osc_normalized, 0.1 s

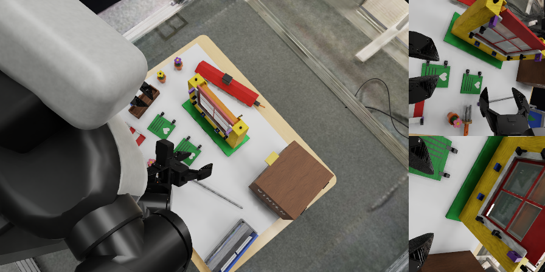R 233 -81 75, 77 -4 -64, 32 -85 43, 92. L 199 169 173, 24 -59 -77, -93 -37 0, 22. Camera 117 -236 1142, 15 19 -97, 78 -62 0

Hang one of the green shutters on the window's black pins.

[-0.036, 0.056, -0.025, 0.086, 0.057, -0.034, -1.00, 0.000, 0.000, 0.000, 0.000, 0.000, 0.000, 0.54]
